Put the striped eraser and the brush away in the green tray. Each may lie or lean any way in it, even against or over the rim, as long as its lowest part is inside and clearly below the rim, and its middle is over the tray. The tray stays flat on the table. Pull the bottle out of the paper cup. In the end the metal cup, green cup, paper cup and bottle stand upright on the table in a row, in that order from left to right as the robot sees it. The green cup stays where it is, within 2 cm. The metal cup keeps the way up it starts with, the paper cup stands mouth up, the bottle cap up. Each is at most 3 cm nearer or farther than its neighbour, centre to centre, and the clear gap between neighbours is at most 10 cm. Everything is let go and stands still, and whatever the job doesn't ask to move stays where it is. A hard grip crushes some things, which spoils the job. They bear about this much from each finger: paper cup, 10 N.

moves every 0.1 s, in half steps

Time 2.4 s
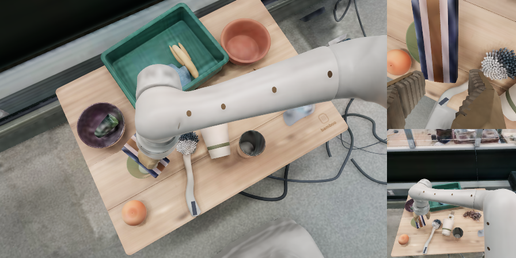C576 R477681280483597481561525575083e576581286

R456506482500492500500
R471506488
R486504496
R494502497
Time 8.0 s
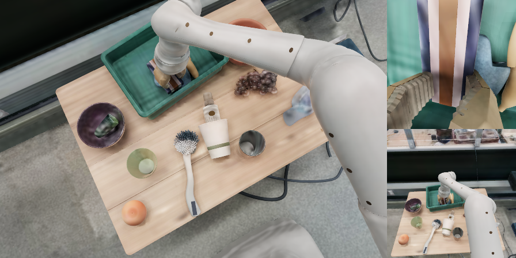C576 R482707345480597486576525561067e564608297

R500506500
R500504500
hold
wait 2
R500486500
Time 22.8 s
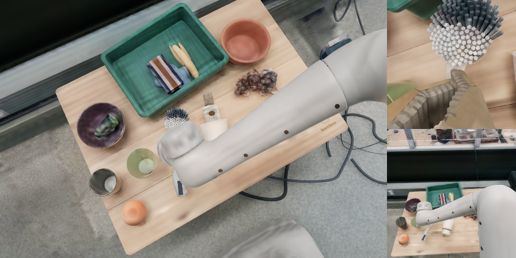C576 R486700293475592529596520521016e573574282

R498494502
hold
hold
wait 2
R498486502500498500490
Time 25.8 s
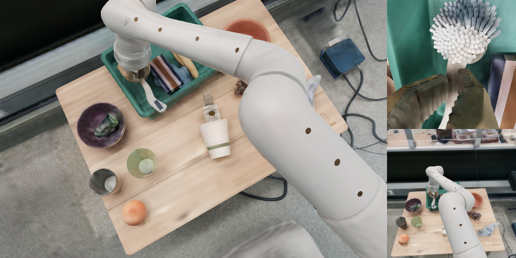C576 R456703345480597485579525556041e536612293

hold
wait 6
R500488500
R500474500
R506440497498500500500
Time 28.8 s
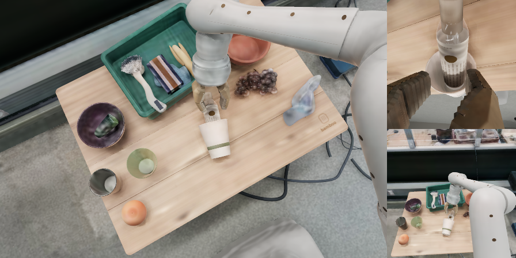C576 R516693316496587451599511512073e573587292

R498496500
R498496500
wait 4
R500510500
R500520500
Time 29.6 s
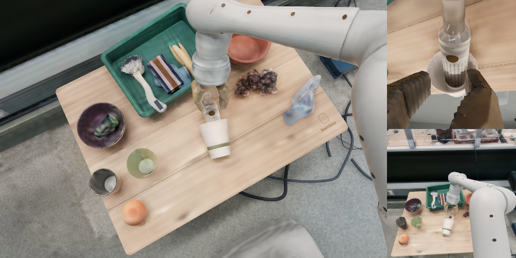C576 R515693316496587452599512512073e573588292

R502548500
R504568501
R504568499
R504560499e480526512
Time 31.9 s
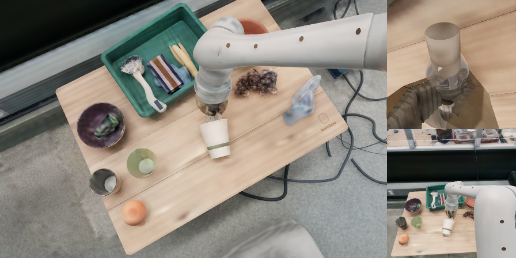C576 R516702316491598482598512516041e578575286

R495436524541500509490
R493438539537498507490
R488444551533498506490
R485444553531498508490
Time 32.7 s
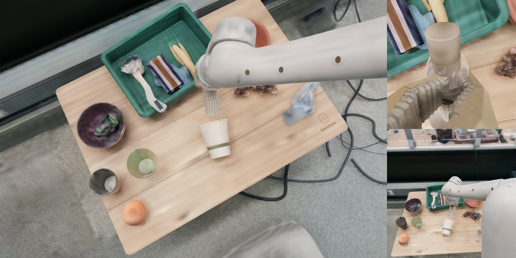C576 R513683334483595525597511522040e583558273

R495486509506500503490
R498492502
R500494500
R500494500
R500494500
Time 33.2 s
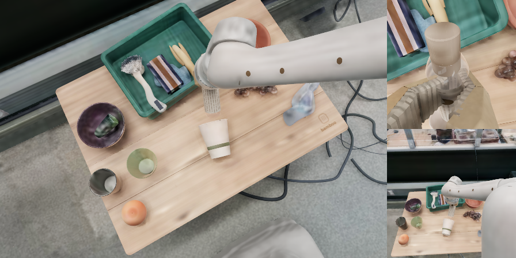C576 R512682335483595526597512522040e583557272

R498494502
hold
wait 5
R506490499502492500490
R510480499506484503490
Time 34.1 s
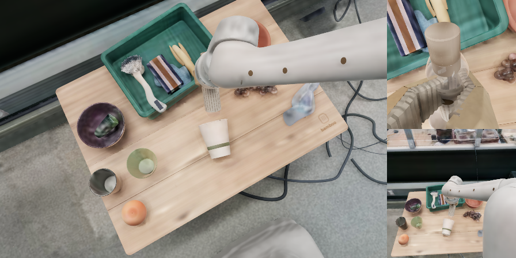C576 R512680335480594527596512526040e586556271

R525458497511466505490
R537440495515448508490
R554430489520440517490
R560432485522438521490
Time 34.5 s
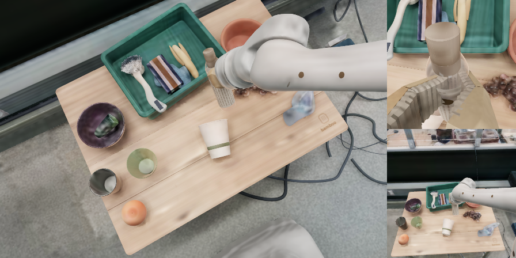C576 R518668332460588526574514566040e603551261

R551458492515466512490
R546472486514468518490
R538476469517454524490
R551488482512474518490
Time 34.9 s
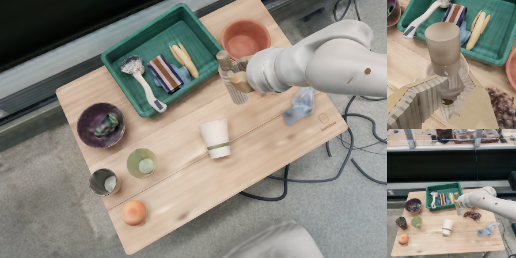C576 R525661328442579522550513586040e622554251

R547498478511478522490
R539500463516464530490
R559524451515466540490
R556540443514466546490
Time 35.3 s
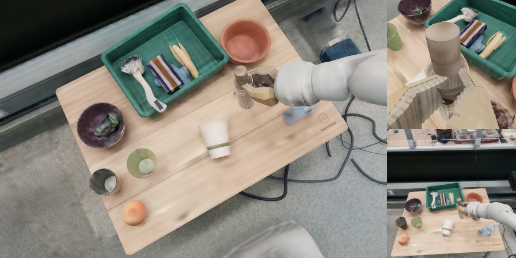C576 R533662319421560512520506598040e646572245

R538572442509480541490
R514590449505492537490
R497592459501496522490e563650500
R495582479497500512490e533612506
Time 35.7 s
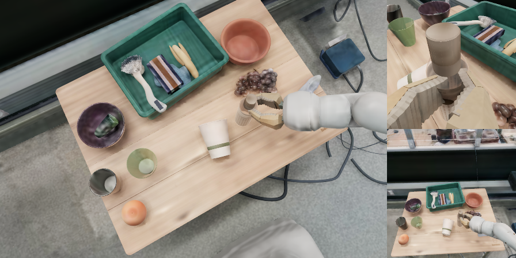C576 R536678311410543508511504599040e665603243

R491552491
R497534496
R498520498
R498514498
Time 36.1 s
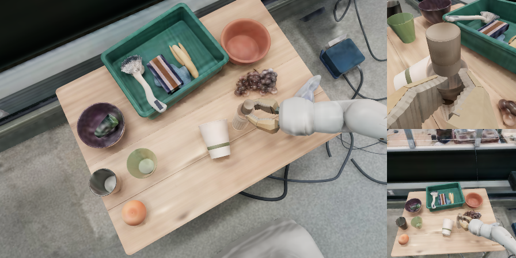C576 R535684310409541508511505599040e666611244

R496508499500500500530e506526497
R498506498500500500530e507526495
R498500498500500502525
R500502498500500500506
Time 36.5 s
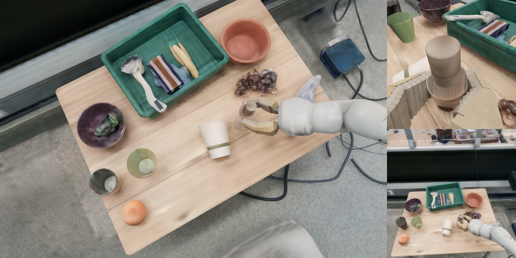C576 R535684310409541508511505599069e667613243

R498504498
R498504498
R498504498
hold
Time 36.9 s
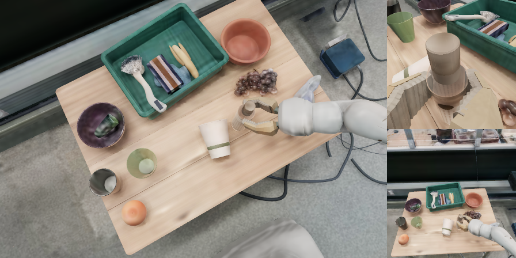C576 R535685310409541508511505599069e667613243

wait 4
R510490497
R519478496
R541448495501502496500
R557426493501502494500
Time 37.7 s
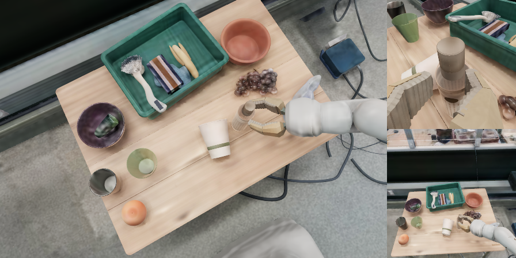C576 R540679308410543507511506599069e667606238

R545420498501502474500e484380450
R524422499500504454500e441320474
R491426493497508441500
R475442487494514437500
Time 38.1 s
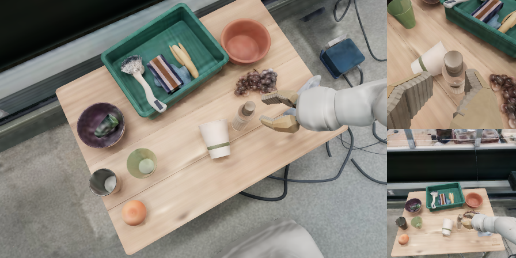C576 R544666306430570510521508597069e654575234

R454452478492520438508
R445462473487528440508
R432472465487534444510
R420478462486536450507
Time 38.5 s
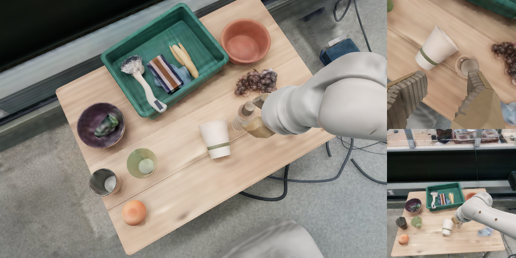C576 R535662300469594512551506586080e624551241

R417500457482542453510
R412514461479548455507
R424546462476554463507
R432568465474558468500
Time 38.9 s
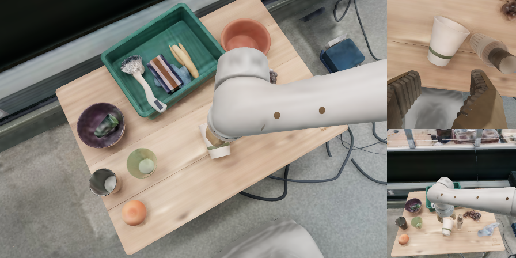C576 R522667293503600501583497556091e598555264

R459584475477554475500
R470590484482548484500
R489576493487538490500
R497564496491528495500
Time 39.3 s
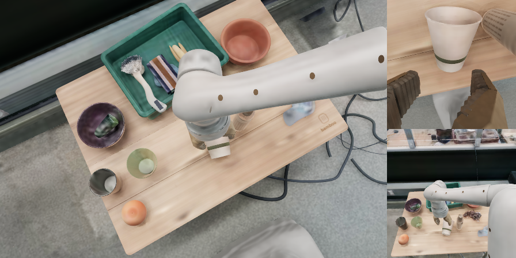C576 R518683291512598487596492527092e583566278

R498542498494520497500
R498526498496512499500
R496510498
hold
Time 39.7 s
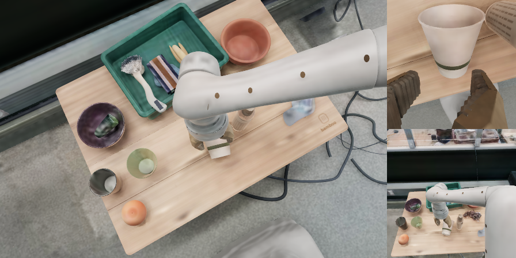C576 R517688290512598484598492520092e581570281

hold
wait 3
R506516503
R508534503
R516560504
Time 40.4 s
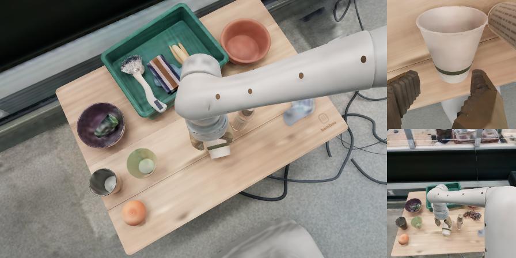C576 R518693291511598484598493519092e581572282

R520574503
R518560500
R512538500
R506520501500500498490
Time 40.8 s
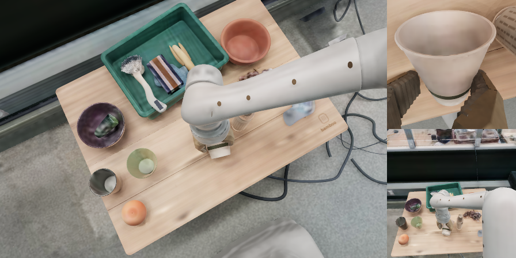C576 R520703291511598484598492519090e580577285

R506510501500500498490
R502504500500498500482
R500502500500498500486
R500500500500500500493
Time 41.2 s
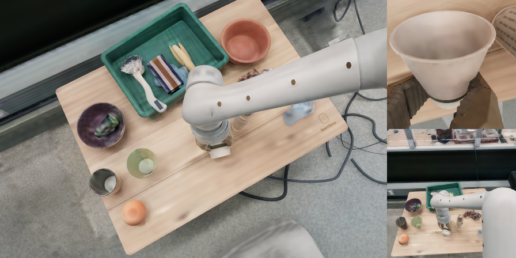C576 R520704291511598484598492519070e580577285

R500500500
R502500500500500500494
R500500500500498500494
hold
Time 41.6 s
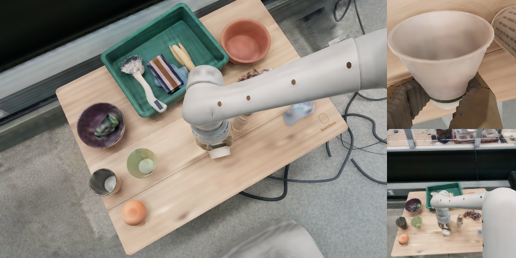C576 R521704291511598484598492519065e580577285

hold
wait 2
R500488500
R500476500
R498454500
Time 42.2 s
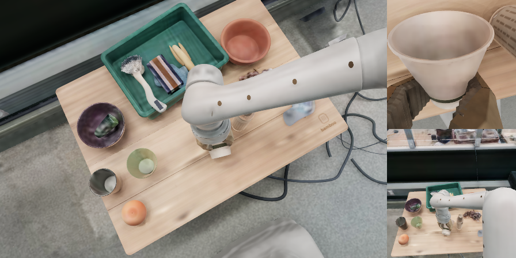C576 R521701291512598484598491520065e580576285

R498442502
R498452504
R498468504
R500484502
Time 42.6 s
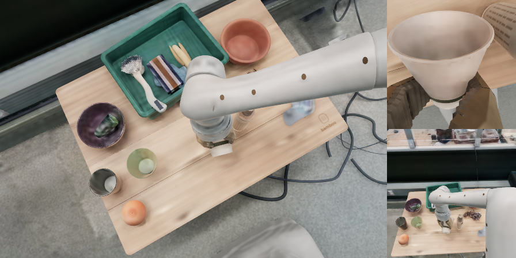C576 R521694291512598484598492520065e582572282

R498492500
R500496500
R500496500
R500496500
R500496500
hold
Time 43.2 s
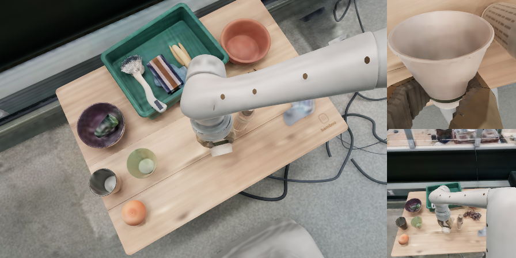C576 R521693291511598484598492520065e583571281

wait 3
R498500502506490503500
R496502501509480505500
R488506502522456515500
R483510506533438524500
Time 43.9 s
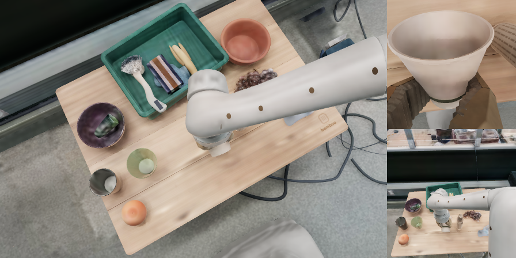C576 R518694292505600498590496543065e586568278

R477508505544430538500
R475510507550428549500
R484506502544446548500
R488506500536462547500
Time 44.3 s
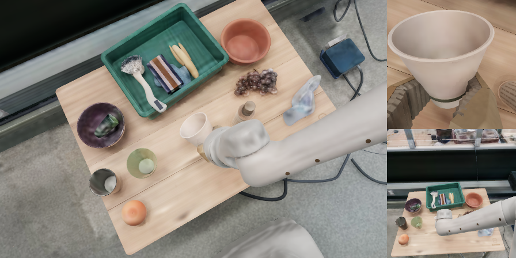C576 R511695294464589527562502578065e600564271

R486506500530472546500
R490514497524478545500
R490518497522480547500
R492520497522484549500
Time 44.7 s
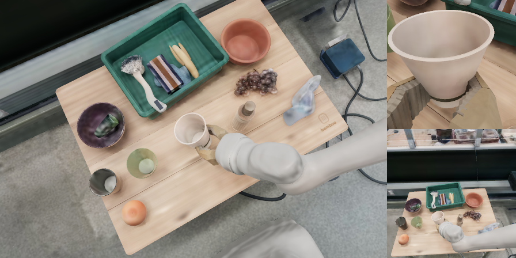C576 R505694295430563534544501590065e621584274

R495522495518490549500
R494522497514494548500
R498534500508498535500
R504546501501502522500
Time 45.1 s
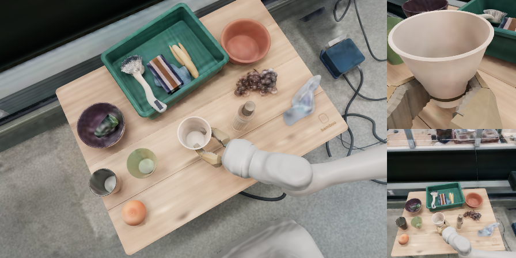C576 R504698295413535536539502592065e643620272

R500538498499502510500
R502534498e527578479
R500520500e523560479
R502512500
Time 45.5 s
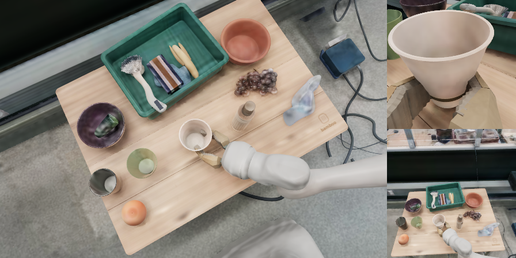C576 R504703295413534536539503592065e648634269

R498504498500500502525
R498502498500500502525
R498502498500500500514e509520489
Re507516491
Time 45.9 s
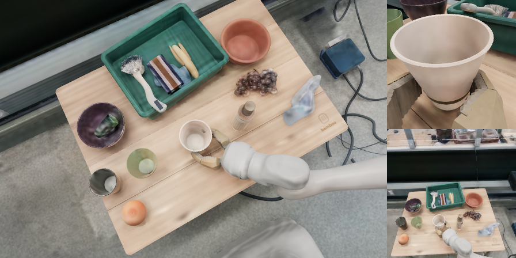C576 R504704295413533536539503592089e649637268

hold
hold
hold
hold
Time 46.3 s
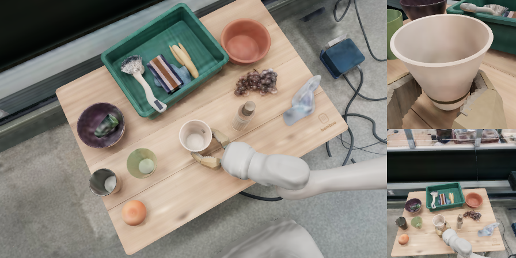C576 R504704295413533536540503592089e650637267

hold
R509496495
R517492492
R536484482
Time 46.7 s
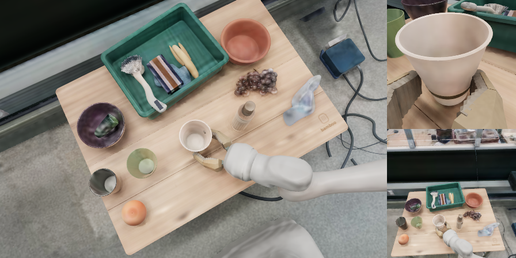C576 R506703293413533536539504592089e652637265

R552476474e556482441
R553478477e557484435
R549480482
R534484488
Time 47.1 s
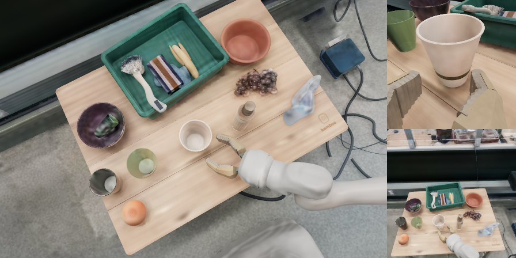C576 R515699288413533536539504592089e661633255

R523490493
R508494497
R504498499
hold
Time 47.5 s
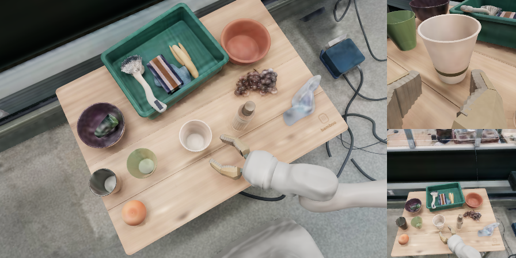C576 R517699288413533536540504592089e663632252

hold
hold
hold
hold
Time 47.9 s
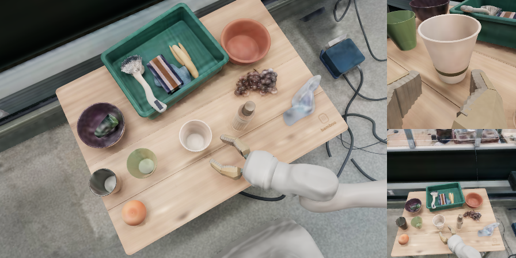C576 R517698288413533536540504592089e663631252

hold
hold
hold
hold
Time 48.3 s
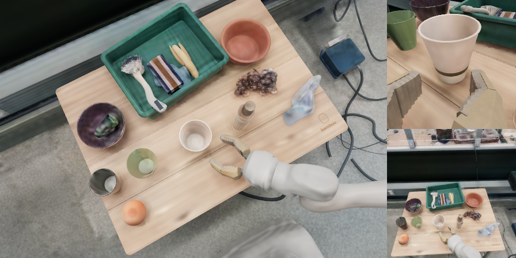C576 R517698288413533536540504592089e663631252

hold
hold
hold
hold
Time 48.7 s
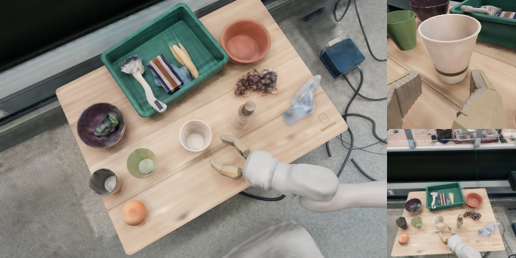C576 R517698288413533536540504592089e663631252

done
